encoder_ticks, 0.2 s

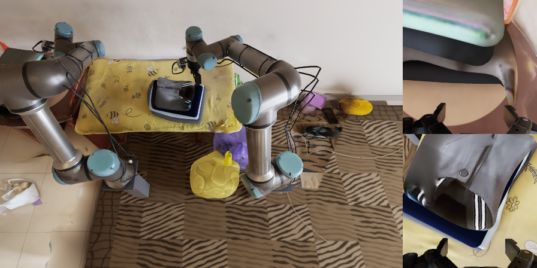R joints 118 -64 87 -113 -90 99, 515 19 203, 1 1 -100, 95 31 1, 88. L joints 101 -65 96 -128 -58 102, 585 788 214, 2 54 -84, 100 0 2, 87. Camera -277 -23 1168, 42 0 -91, 1 -100 0
3386,1320,3032,764,1025,3178,88,3192,1306,3138,587,1391,3212,87

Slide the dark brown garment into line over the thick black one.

3386,1320,3032,764,1025,3178,87,3193,1347,3057,671,1376,3105,87
